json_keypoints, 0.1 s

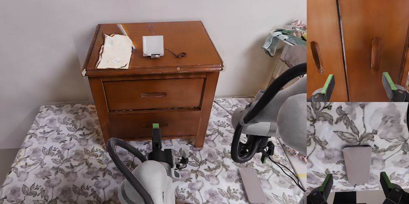R 409 -400 85, -25 -1 -97, 3 -100 0, 86. L 453 13 232, 100 7 -1, -1 -1 -100, 86. Camera -127 -1 942, 73 3 -68, 2 -100 -1
{"right": {"points": [438.8, -399.0, 201.2, 407.4, -347.3, 84.9, 411.1, -452.8, 84.9]}, "left": {"points": [333.6, 4.8, 233.7, 452.8, 13.0, 179.6, 453.9, 13.7, 285.2]}}

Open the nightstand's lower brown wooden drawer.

{"right": {"points": [432.8, -400.4, 178.4, 401.6, -348.8, 62.0, 405.2, -454.4, 62.1]}, "left": {"points": [359.4, 5.4, 233.1, 478.9, 13.8, 179.7, 479.3, 14.2, 285.3]}}
